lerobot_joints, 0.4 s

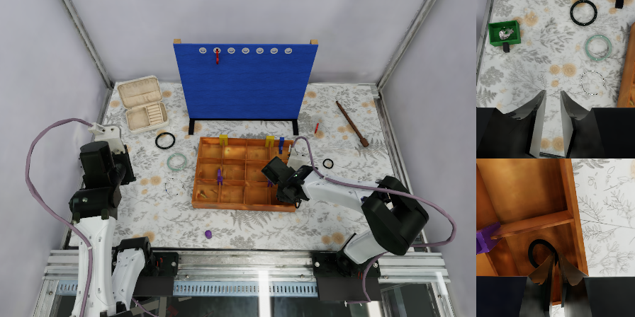R joints 46 88 45 -34 25 56, 222 -141 36, 46 -13 -88, -25 -97 2, 5. L joints 7 41 50 -45 0 0, 227 344 226, 80 14 -59, 16 -99 -2, 18. Camera -176 25 981, 50 0 -87, 0 -100 0
{"right_j1.pos": 45.6, "right_j2.pos": 87.8, "right_j3.pos": 45.5, "right_j4.pos": -34.1, "right_j5.pos": 25.0, "right_j6.pos": 56.3, "right_grip.pos": 5, "left_j1.pos": 7.4, "left_j2.pos": 41.3, "left_j3.pos": 49.6, "left_j4.pos": -44.8, "left_j5.pos": -0.2, "left_j6.pos": 0.4, "left_grip.pos": 20}

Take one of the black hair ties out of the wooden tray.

{"right_j1.pos": 34.8, "right_j2.pos": 82.5, "right_j3.pos": 57.9, "right_j4.pos": -50.4, "right_j5.pos": 25.1, "right_j6.pos": 56.5, "right_grip.pos": 0, "left_j1.pos": 7.4, "left_j2.pos": 41.3, "left_j3.pos": 49.6, "left_j4.pos": -44.8, "left_j5.pos": -0.2, "left_j6.pos": 0.4, "left_grip.pos": 20}
